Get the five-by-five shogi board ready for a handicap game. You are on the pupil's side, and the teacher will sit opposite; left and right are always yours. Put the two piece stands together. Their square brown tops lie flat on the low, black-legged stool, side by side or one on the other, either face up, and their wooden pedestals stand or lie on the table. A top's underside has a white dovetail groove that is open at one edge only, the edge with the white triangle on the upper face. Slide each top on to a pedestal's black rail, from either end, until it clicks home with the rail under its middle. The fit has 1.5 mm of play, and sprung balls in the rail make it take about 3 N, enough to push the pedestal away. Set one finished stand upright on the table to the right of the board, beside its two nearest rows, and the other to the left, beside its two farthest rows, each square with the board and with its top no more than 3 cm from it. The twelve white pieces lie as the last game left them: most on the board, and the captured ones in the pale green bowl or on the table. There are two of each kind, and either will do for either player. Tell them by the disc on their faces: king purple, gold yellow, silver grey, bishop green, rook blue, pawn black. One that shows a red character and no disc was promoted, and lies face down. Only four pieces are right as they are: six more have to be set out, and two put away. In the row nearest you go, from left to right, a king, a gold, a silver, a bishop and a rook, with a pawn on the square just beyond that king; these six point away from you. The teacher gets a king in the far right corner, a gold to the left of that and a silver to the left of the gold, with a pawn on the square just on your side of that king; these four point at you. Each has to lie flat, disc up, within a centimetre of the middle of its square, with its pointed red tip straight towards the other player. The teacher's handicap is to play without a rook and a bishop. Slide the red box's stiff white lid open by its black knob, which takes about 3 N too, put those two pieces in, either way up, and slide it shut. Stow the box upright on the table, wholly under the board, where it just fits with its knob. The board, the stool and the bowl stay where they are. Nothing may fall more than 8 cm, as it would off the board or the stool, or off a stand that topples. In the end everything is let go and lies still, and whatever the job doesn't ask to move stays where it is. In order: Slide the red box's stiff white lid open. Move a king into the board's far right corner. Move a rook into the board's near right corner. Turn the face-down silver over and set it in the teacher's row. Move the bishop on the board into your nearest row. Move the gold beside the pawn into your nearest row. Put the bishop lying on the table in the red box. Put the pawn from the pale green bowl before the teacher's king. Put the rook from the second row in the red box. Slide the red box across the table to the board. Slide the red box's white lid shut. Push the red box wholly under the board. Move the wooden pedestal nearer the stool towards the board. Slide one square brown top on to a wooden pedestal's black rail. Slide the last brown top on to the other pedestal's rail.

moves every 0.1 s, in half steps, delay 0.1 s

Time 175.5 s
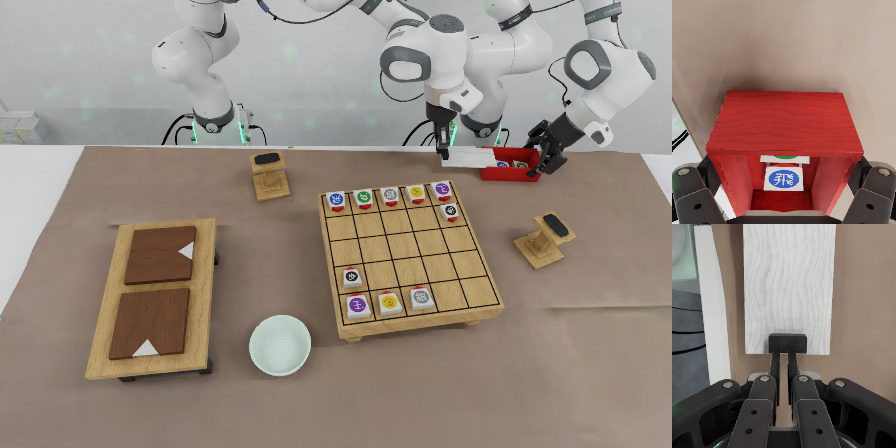C554 R579703461518598499497499400008e459599492 L635714457458591501497500400081e626595554

R592510492
R596510492
R596512492
R576512492
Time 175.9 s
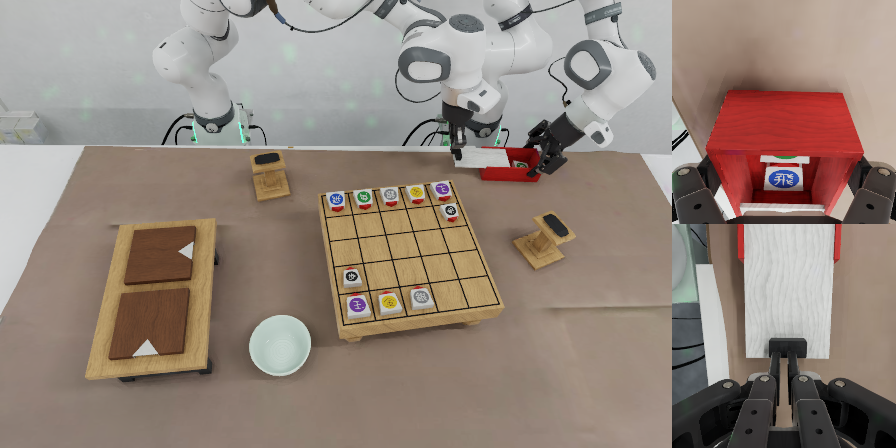C554 R589703460518598499497499400008e466605490 L635714457458591501497500400081e626595553

R566516492
R558518492
R554518492
R544514492
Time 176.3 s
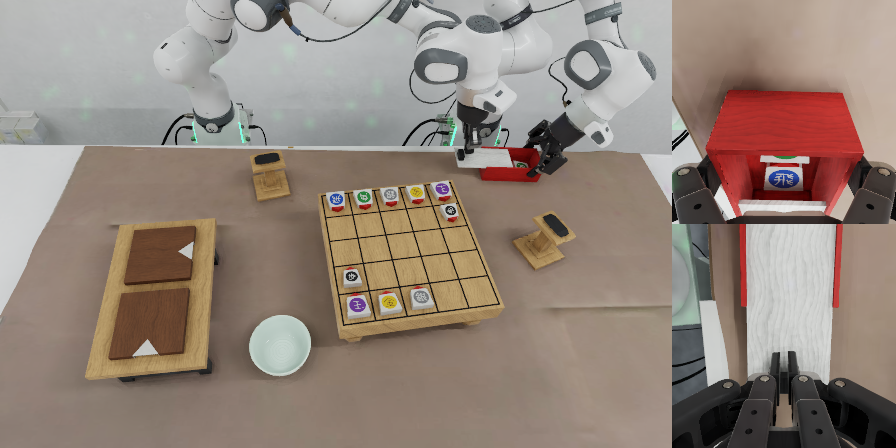C554 R598703460518598499498500400008e472611489 L635714457457590502497500400081e626595553

R538508490
R532504490
R528502490
R528502492
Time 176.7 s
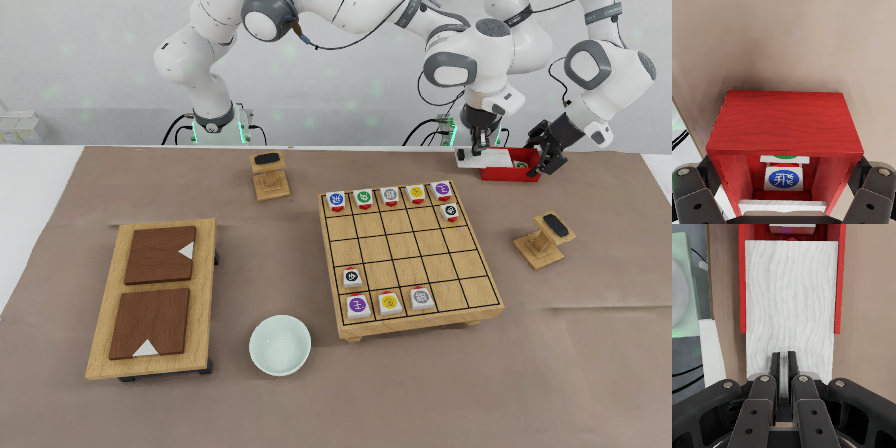C554 R603704460518598499498500400008e476616488 L635714457457590502497500400081e626595553

R528504492
R528504492
R520504492
R514504492
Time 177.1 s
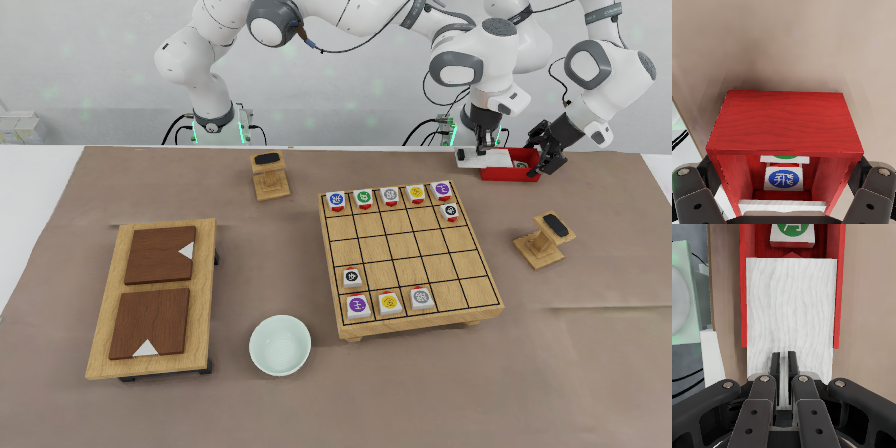C554 R606704460518598499498500400008e478619488 L635714457457590502497500400081e626595553

R508504492
R506504492
R504504492
R506504494
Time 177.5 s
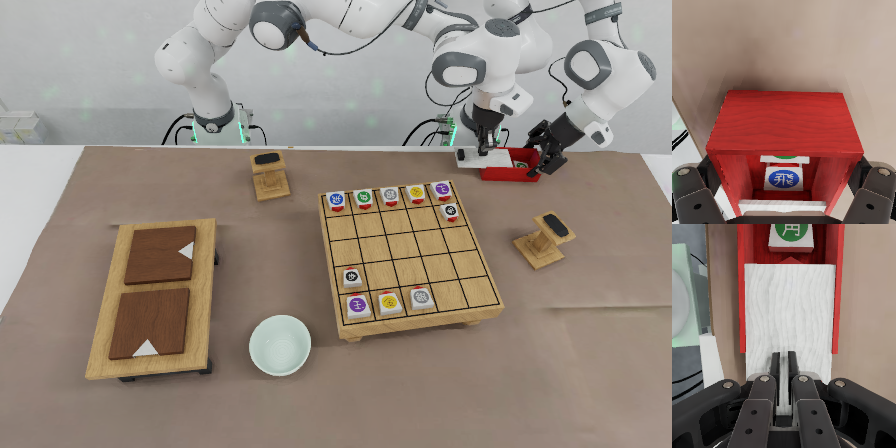C554 R606704459518598499497500400008e480621488 L635714457457590502497500400081e626595553

R506504496
R504502500
hold
hold
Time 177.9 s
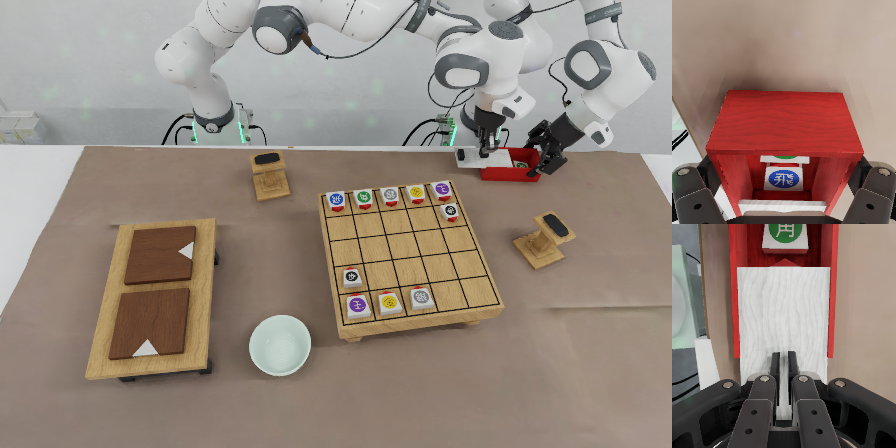C554 R607705459517599500496500400008e481622488 L635714457457590502497500400081e626595553

R498496502
R498498502
R496498502
R496498502
R496498502
R496498502
R496498502
R502500500
R506500498502498500500
R506500498
R508500498
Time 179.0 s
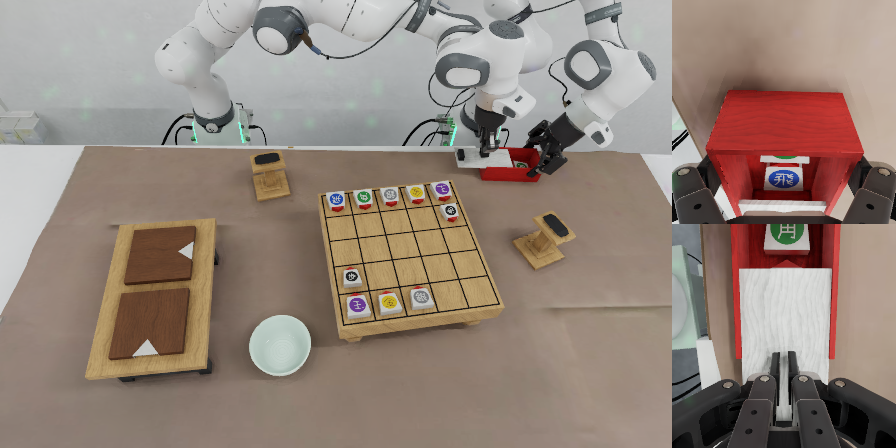C554 R607705459517599500496500400008e481623488 L635714457457590502497500400081e626595553

R508502498
R508504498
R508506498
R508506498
R508504498
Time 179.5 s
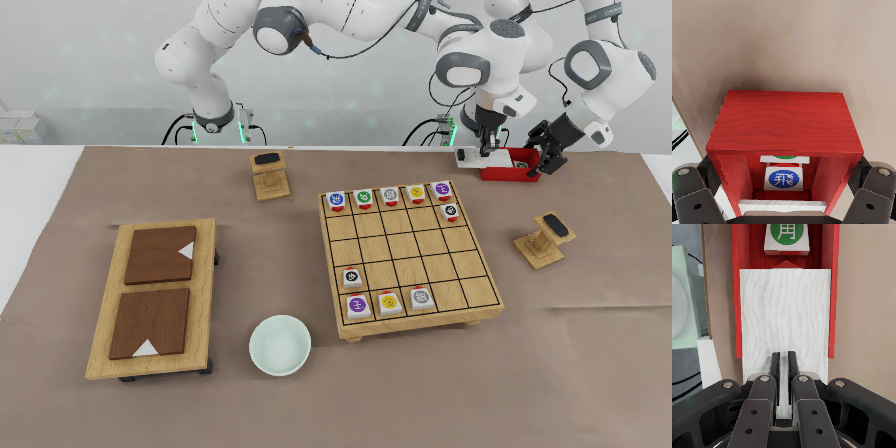C554 R607704459517599500496500400008e481623488 L635714457457590502497500400081e626595553

R506504498
R504502498
hold
hold
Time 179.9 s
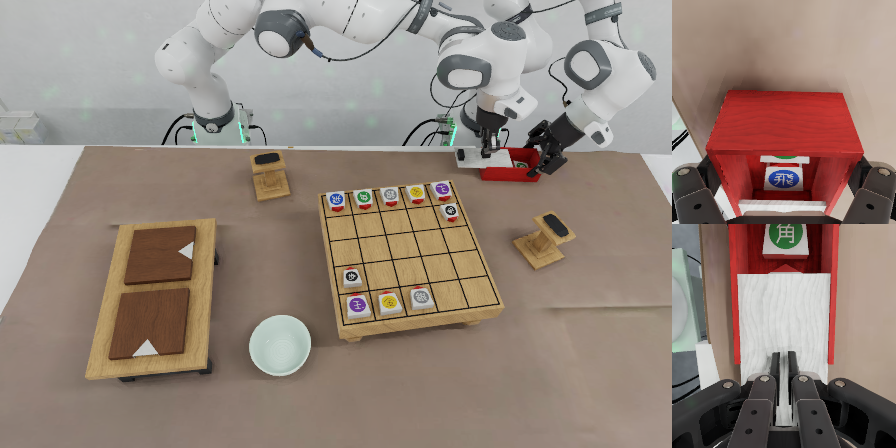C554 R608705458517599500496501400008e482624487 L635714457457590502497500400081e626595553

hold
hold
hold
hold
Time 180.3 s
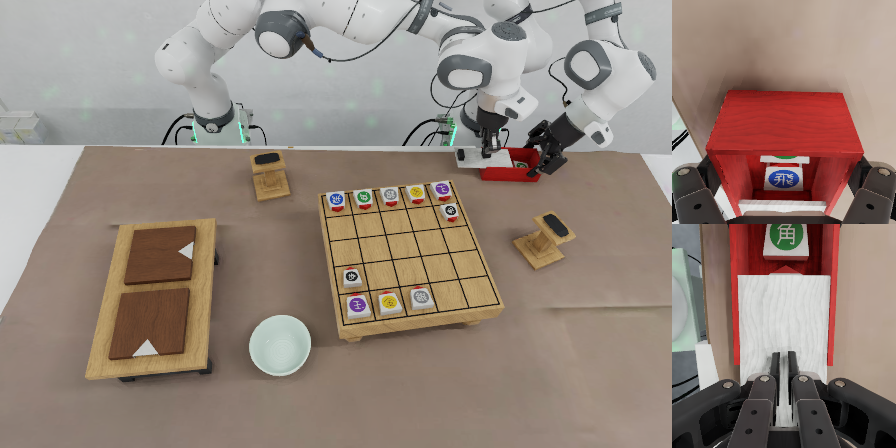C554 R609705458517599500497501400008e482625487 L635714457457590502497500400081e626595553

R502498500
R508500500
R508500500
R508500500
R508502500
R506502500
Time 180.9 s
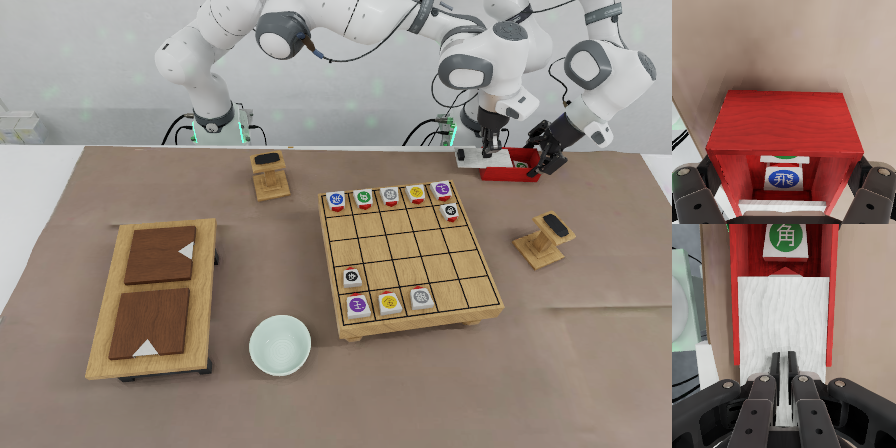C554 R609705458517599501497501400008e482625487 L635714457457590502497500400081e626595553

R504502502
R504502502
R504502502
R504502502
hold
